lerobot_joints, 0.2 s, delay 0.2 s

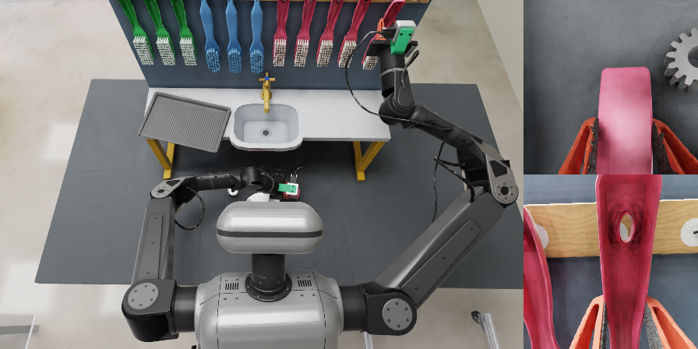R joints 59 129 -70 -83 -62 87, 647 -307 599, 98 -3 18, -2 -100 -2, 25. L joints -13 171 -87 34 50 18, 420 -95 34, 12 -58 -81, -95 17 -26, 34. Camera -17 24 1172, 41 -2 -91, -2 -100 1
{"right_j1.pos": 58.8, "right_j2.pos": 129.4, "right_j3.pos": -69.9, "right_j4.pos": -82.7, "right_j5.pos": -61.8, "right_j6.pos": 87.1, "right_grip.pos": 26, "left_j1.pos": -13.3, "left_j2.pos": 170.7, "left_j3.pos": -86.7, "left_j4.pos": 33.5, "left_j5.pos": 50.4, "left_j6.pos": 18.5, "left_grip.pos": 35}

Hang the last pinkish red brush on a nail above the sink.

{"right_j1.pos": 58.9, "right_j2.pos": 129.8, "right_j3.pos": -70.4, "right_j4.pos": -82.2, "right_j5.pos": -61.1, "right_j6.pos": 86.7, "right_grip.pos": 0, "left_j1.pos": -13.3, "left_j2.pos": 170.8, "left_j3.pos": -86.7, "left_j4.pos": 33.5, "left_j5.pos": 50.4, "left_j6.pos": 18.5, "left_grip.pos": 1}
